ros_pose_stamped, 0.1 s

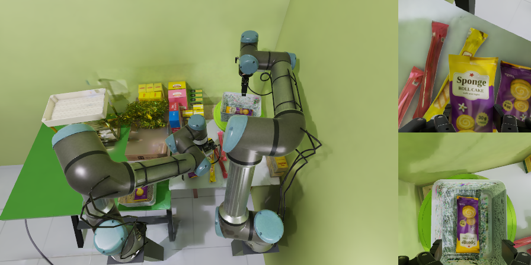R 681 -326 280, -2 -7 -100, -97 24 1, 81. L 400 -77 86, 0 -7 -100, -43 90 -6, 57. Camera -135 -48 1098, 56 -1 -83, -6 -100 -2
right_pose: {position: {x: 0.6807, y: -0.3263, z: 0.2799}, orientation: {x: 0.616, y: -0.787, z: 0.021, w: 0.031}}
right_gripper: {position: 0.0810}
left_pose: {position: {x: 0.3995, y: -0.0770, z: 0.0864}, orientation: {x: 0.218, y: -0.975, z: 0.033, w: 0.005}}
left_gripper: {position: 0.0567}

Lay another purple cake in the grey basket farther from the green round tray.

right_pose: {position: {x: 0.6805, y: -0.3263, z: 0.3014}, orientation: {x: 0.616, y: -0.787, z: 0.023, w: 0.030}}
right_gripper: {position: 0.0814}
left_pose: {position: {x: 0.4007, y: -0.0786, z: 0.1066}, orientation: {x: 0.219, y: -0.975, z: 0.036, w: 0.004}}
